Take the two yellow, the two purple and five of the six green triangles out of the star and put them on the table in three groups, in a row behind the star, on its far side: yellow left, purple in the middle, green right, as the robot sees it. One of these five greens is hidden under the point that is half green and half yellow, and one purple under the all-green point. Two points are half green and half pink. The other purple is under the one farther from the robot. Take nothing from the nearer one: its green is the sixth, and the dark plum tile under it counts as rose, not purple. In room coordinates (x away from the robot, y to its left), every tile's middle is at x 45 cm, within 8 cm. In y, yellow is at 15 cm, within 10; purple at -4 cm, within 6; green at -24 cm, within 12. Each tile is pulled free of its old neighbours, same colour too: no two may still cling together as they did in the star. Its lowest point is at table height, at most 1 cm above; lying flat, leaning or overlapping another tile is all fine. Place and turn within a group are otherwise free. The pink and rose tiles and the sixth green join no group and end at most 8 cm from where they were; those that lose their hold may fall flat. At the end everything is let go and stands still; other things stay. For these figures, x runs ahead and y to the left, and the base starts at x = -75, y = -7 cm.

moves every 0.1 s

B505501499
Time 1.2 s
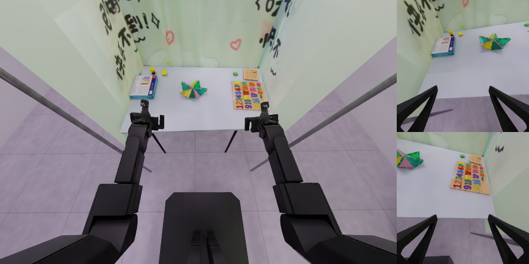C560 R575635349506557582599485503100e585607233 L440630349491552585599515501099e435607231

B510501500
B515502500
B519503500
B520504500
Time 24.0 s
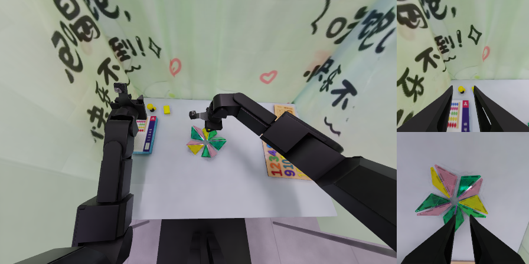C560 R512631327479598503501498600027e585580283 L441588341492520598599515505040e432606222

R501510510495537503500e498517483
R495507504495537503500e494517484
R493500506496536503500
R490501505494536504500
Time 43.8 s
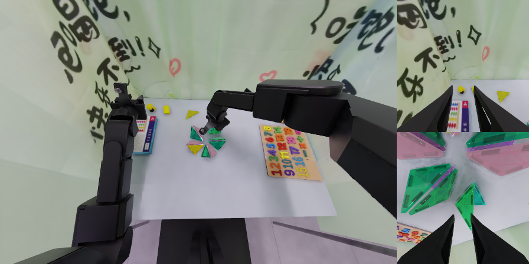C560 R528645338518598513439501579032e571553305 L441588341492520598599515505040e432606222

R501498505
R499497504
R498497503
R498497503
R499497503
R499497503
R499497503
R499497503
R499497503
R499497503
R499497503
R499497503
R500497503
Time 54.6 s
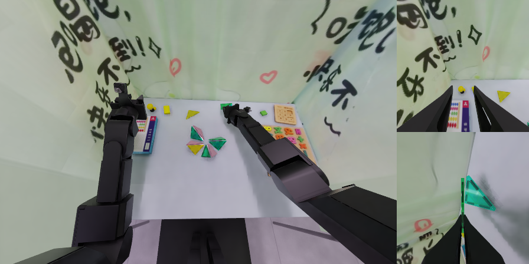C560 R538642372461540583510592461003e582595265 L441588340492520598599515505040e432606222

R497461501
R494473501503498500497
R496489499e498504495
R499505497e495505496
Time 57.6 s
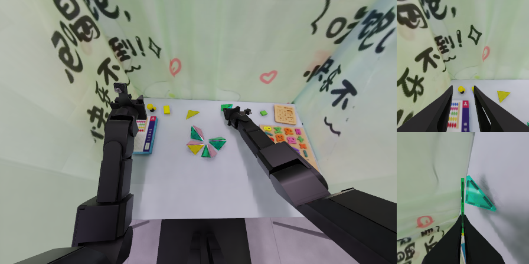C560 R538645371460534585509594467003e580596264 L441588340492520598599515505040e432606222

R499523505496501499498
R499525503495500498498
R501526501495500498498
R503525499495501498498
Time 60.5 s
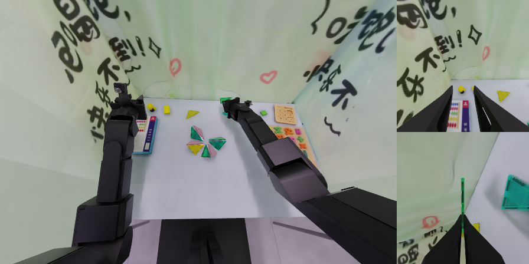C560 R536635374459540582512592462003e582595264 L441588340492520598599515505040e432606222

R549506503489495491497
R567504507487495487497
R564498513486494486497
R547509511486495488498
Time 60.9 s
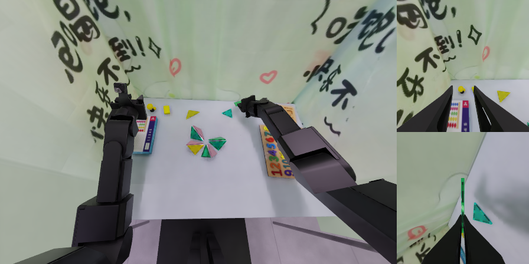C560 R560639374461561569528579445003e594588269 L441588341492520598599515504040e432606222

R543525507487498489497e505478527
R527529500490500494497e497490516
R510522498495501499497
R497511500
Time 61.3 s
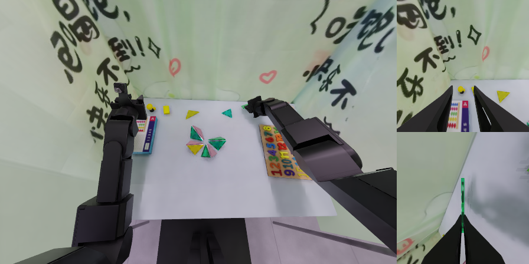C560 R571647375466571562534570438003e595582275 L441588340492520598599515505040e432606222

R494508500
R490503502500499500514
R488500503500499500509
R488500502500499500507
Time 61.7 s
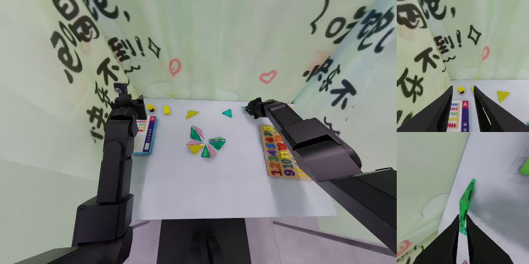C560 R572648374467572561534570437013e595582275 L441588340492520598599515505040e432606222

R489499503
R489498503
R489498503
R489498503501498501514
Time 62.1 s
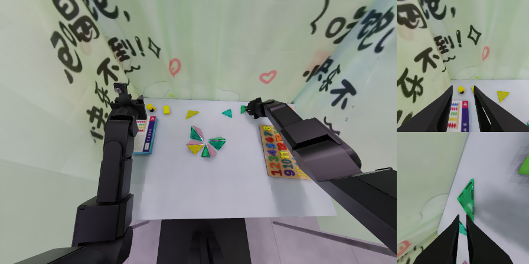C560 R572649374467572561534570437015e595582275 L441588340492520598599515505040e432606222

R489499503501498501514
R490499503500499500508
R490500502
R489498503
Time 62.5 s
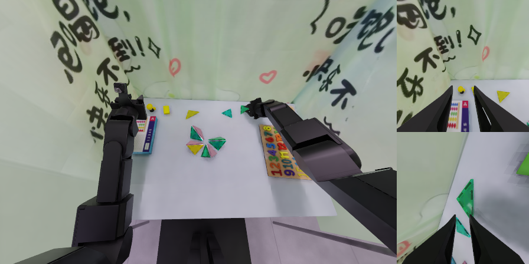C560 R572649374467572561534570437026e595583275 L441588340492520598599515505040e432606222

R489497504
R489497504
R488497504
R489497504
R488497504
R489497504
R489497504
R489497504
R489497504
R488497504
R491497503
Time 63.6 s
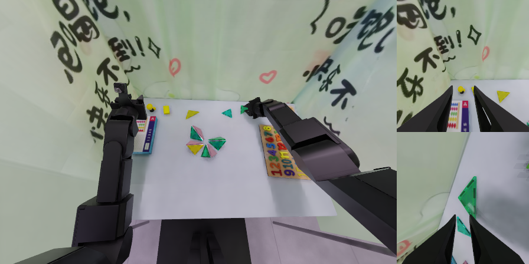C560 R570648375466572561534570437026e594583275 L441588340492520598599515505040e432606222

R495498502
R498500501
R498499501
R498499501
R498499501
R498499501
R498499501
R498499501
R498499501
R498499501
R498499501
R498499501
R498499501
R498500501
hold
R500498498
R501495495
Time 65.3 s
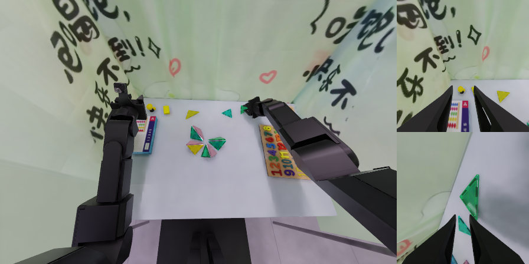C560 R570648375466572561534570437026e594583276 L441588340492520598599515505040e432606222

R504488492
R509484488
R516474485
R517460488
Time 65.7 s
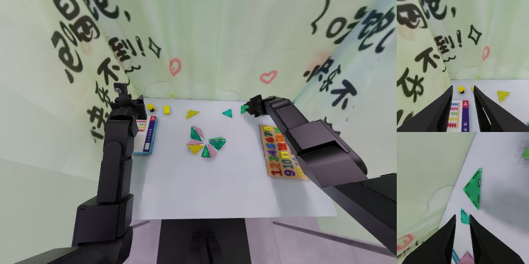C560 R569640371467573559536568436026e599584271 L441588340492520598599515505040e432606222

R497466483508485496500
R478484472512470492500
R475510458508465487500
R477519455504466487500e518497485
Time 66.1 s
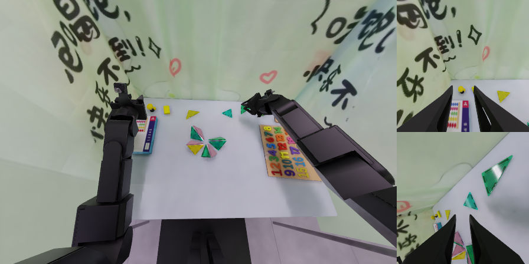C560 R560632362451569553563571467026e607582265 L441588340492520598599515505040e432606222

R481510462504467486500e515493493
R480503467505467487500
R480505466504465485500
R482506466502465484500
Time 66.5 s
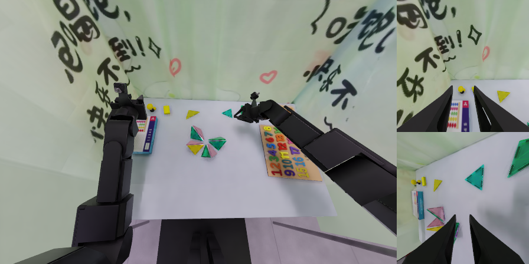C560 R549635346443577530582557508026e611578266 L441588340492520598599515505040e432606222

R482500472502466485500
R482500472502466484500
R483503471501467483500
R483503471500468483500
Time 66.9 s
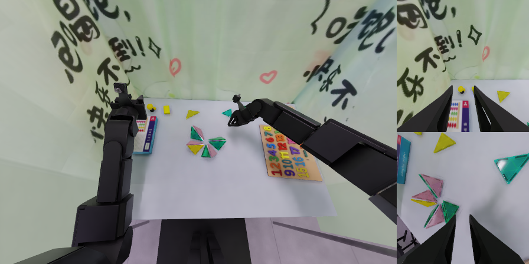C560 R541636335454589506578537550026e610572274 L441588340492520598599515505040e432606222

R480502472500468482500e486493520
R476501472500466481500e480494523
R467501470499466482500
R469500471500467481500
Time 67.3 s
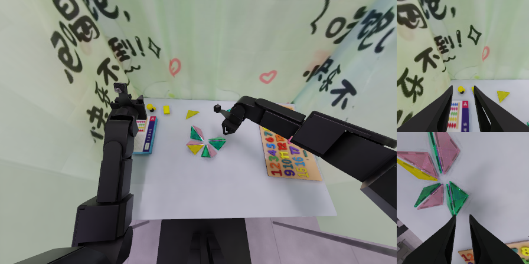C560 R533636324484598490555517582026e602569283 L441588340492520598599515505040e432606222

R475505474499469481500
R477510475499469480500e461486533
R486513485500482488500e472485526
R499513495500494495500
